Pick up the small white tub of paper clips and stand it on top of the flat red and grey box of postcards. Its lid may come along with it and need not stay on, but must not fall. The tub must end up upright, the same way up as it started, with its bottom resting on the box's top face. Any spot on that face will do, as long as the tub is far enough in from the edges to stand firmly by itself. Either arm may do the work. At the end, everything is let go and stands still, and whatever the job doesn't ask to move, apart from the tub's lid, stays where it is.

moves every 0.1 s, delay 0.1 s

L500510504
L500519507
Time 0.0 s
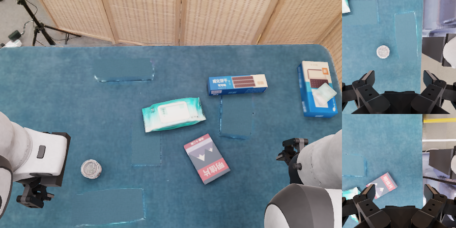C568 R560643266500600501493501400085e553560146 L433648270499600494497494400085e428559156

L499540514501500500500
L499558519501500500500
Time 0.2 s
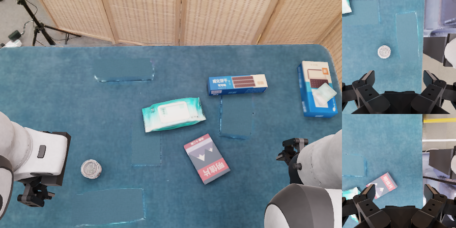C568 R560643266500600501493501400085e553560146 L433650271500600496497496400085e428558157

L498577523
L497587524499500500500
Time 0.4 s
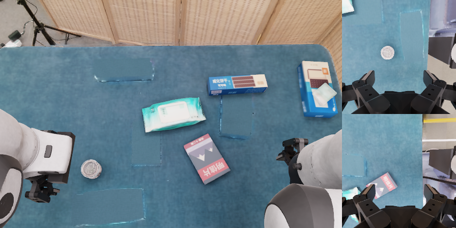C568 R560643266500600501493501400085e553560146 L433658275500600499497499400085e428556162

L496591524499500500500
L495592523
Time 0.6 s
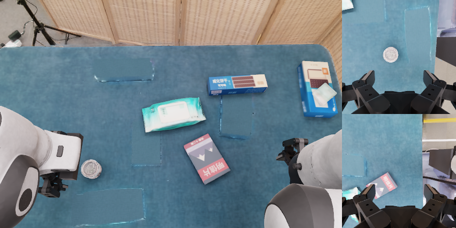C568 R560643266500600501493501400085e553560146 L434670278500600500497500400085e429553172

L495584519499500500500
L496576515
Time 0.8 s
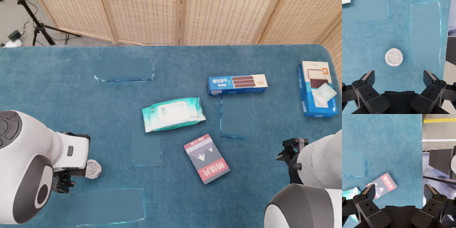C568 R560643266500600501493501400085e553560146 L433682281500600501497501400085e429551185

L496560510
L496547506
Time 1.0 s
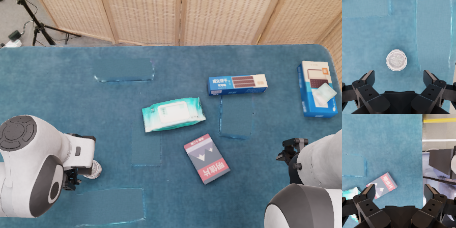C568 R560643266500600501493501400085e553560146 L433692283500600500498500400085e430551196

L497529505
L497516505
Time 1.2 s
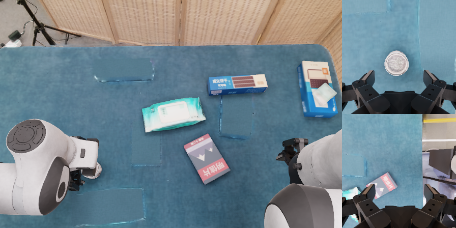C568 R560643266500600501493501400085e553560146 L433698283500600500498500400085e430552202

L497507505
L497504504
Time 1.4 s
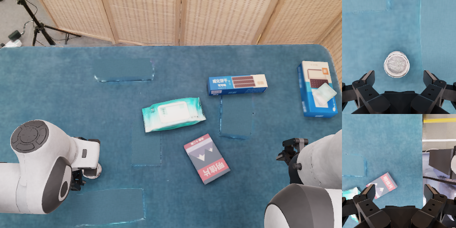C568 R560643266500600501493501400085e553560146 L433699283500600499498499400085e430552204

L497504503
L497504502
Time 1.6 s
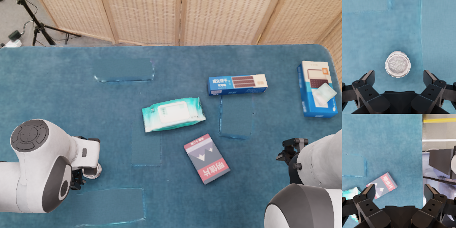C568 R560643266500600501493501400085e553560146 L433699284500600500498500400085e430552204

L498504501
L498504501
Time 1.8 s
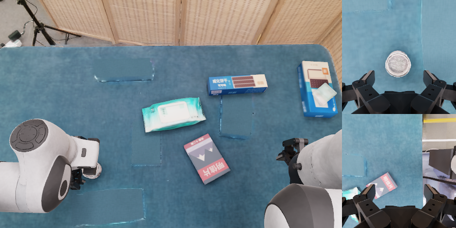C568 R560643266500600501493501400085e553560146 L432699284500600500497500400085e430552205

L499504501
L500503501
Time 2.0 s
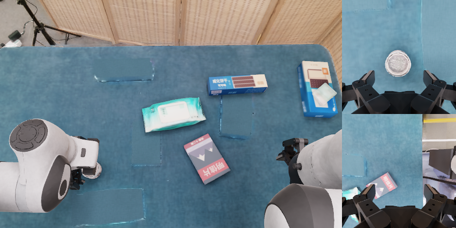C568 R560643266500600501493501400085e553560146 L432699284500600499497499400085e430552205

hold
hold
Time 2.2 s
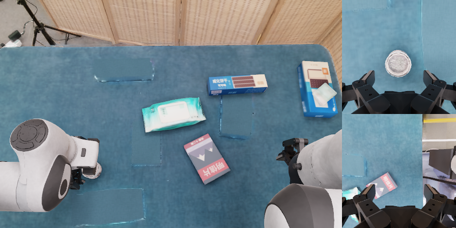C568 R560643266500600501493501400085e553560146 L432700284500600499497499400085e430552206

hold
hold
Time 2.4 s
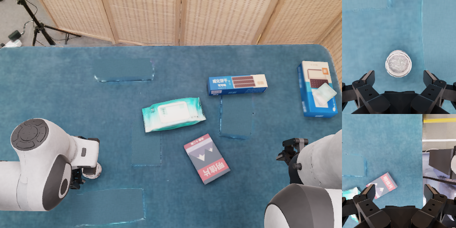C568 R560643266500600501493501400085e553560146 L432700284500600499497499400085e430552207

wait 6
L501513500
L502525500
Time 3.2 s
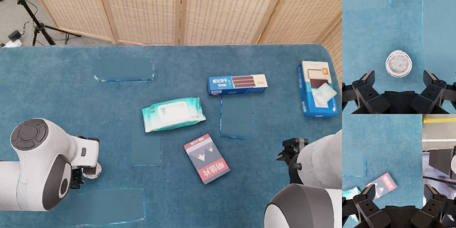C568 R560643266500600501493501400085e553560146 L432700284500600499497499400085e430553207

L502534499
L502531497
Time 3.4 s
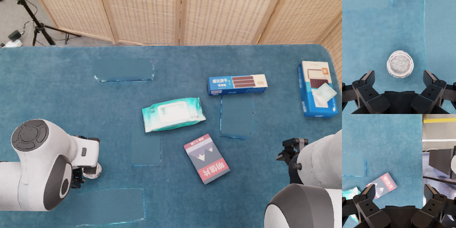C568 R560643266500600501493501400085e553560146 L432703285500600501497501400085e430553210

L502530497
L503526498
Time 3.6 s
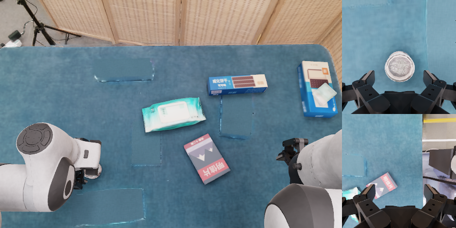C568 R560643266500600501493501400085e553560146 L432708284500600500497500400085e431554215

L503522501
L504519502
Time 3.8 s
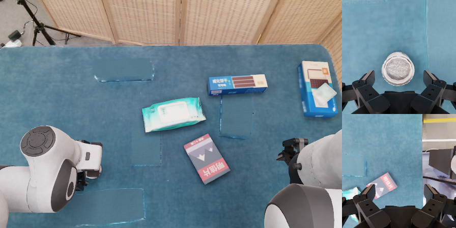C568 R560643266500600501493501400085e553560146 L432710283500600500497500400085e431556218

L504517502
L504515503
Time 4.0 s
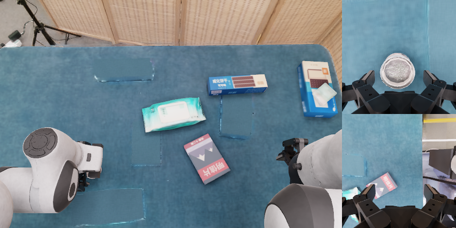C568 R560643266500600501493501400085e553560146 L432713283500600500497500400085e431557220

L504514503
L503514503
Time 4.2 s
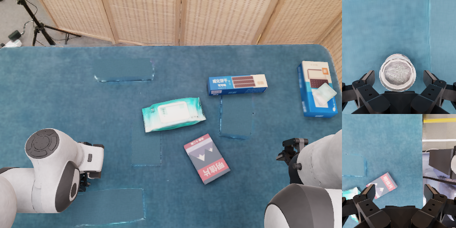C568 R560643266500600501493501400085e553560146 L432714283500600499497499400085e431557222

L503514503
L503511502
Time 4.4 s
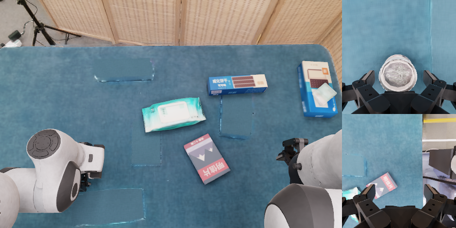C568 R560643266500600501493501400085e553560146 L432716284500600500497500400085e431558224

L503508502
L503506502
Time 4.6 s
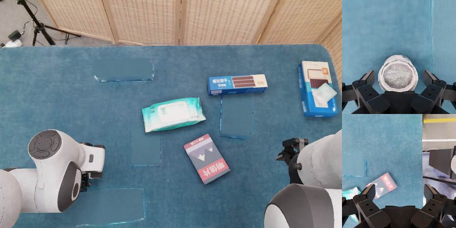C568 R560643266500600501493501400085e553560146 L432717284500600499497499400085e431559225

L503504502
L503503502
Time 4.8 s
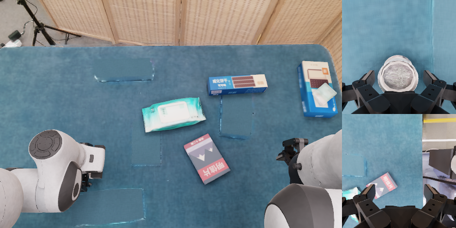C568 R560643266500600501493501400085e553560146 L432717284500600499497499400085e431559226

L503503502
L502503501
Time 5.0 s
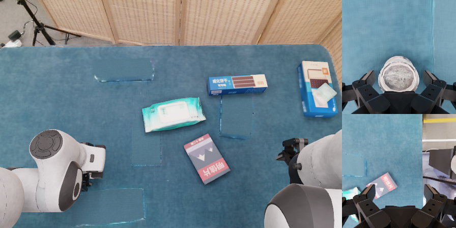C568 R560643266500600501493501400085e553560146 L433717284500600499497499400085e432559226

L501502501
hold
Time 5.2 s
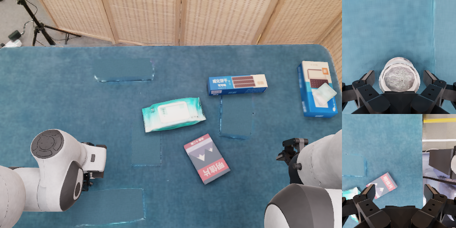C568 R560643266500600501493501400085e553560146 L433718284500600499497499400085e432559227

hold
hold
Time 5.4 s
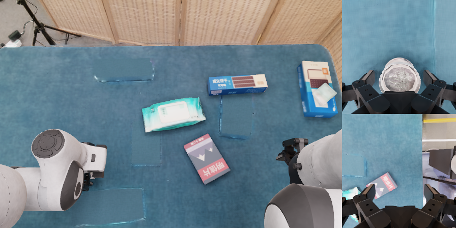C568 R560643266500600501493501400085e553560146 L433718284500600499497499400085e432559227

hold
hold
L500499499501500500460
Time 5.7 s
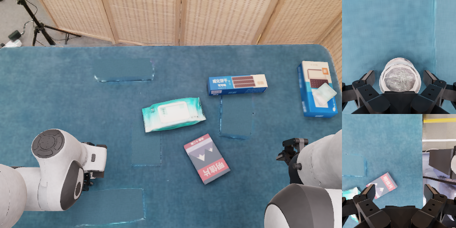C568 R560643266500600501493501400085e553560146 L433718284500600499497499400085e432559227

L500499499501500500460
L500499499501500500460
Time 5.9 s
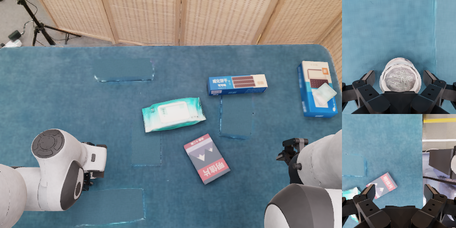C568 R560643266500600501493501400085e553560146 L433718285500600500497500400069e432559227

L500499498500500500460
L500499497500500500460
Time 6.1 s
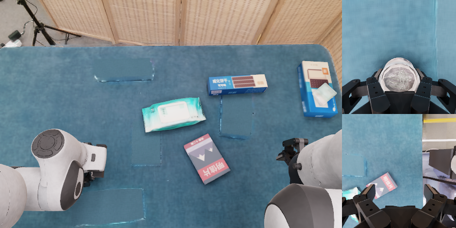C568 R560643266500600501493501400085e553560146 L433718285500600500497500400053e432559227

L500500497500500500460
L500500497500500500460
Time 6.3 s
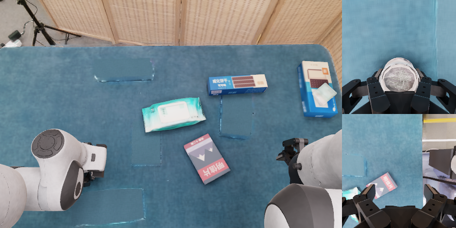C568 R560643266500600501493501400085e553560146 L433718285500600500497500400053e432559227

L500500497
L500500497
L500500497
L500500497
L500489497
L500478497
L515463499
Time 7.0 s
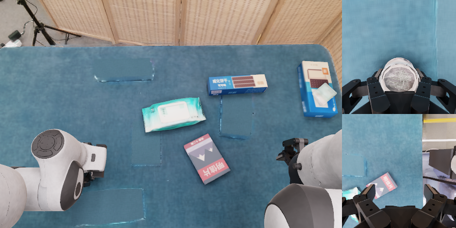C568 R560643266500600501493501400085e553560146 L433717285500600500497500400053e432559226

L530449500
L554449503
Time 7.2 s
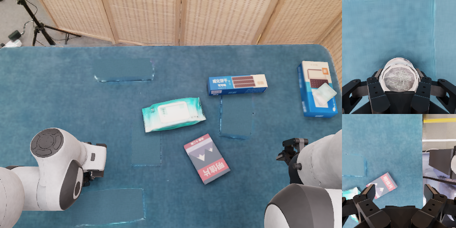C568 R560643266500600501493501400085e553560146 L435714285500600499496499400053e432557222

L573454504
L584467505
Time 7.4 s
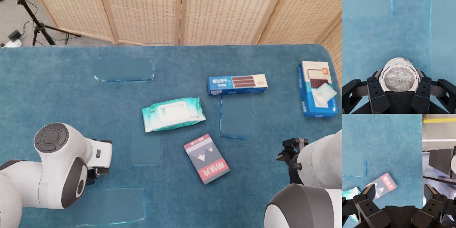C568 R560643266500600501493501400085e553560146 L444707286501600500496500400053e434555216

L587480506
L585489509
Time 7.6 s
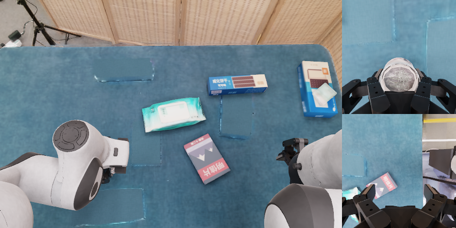C568 R560643266500600501493501400085e553560146 L458703286501600501496501400053e436554213

L583495512
L583499515
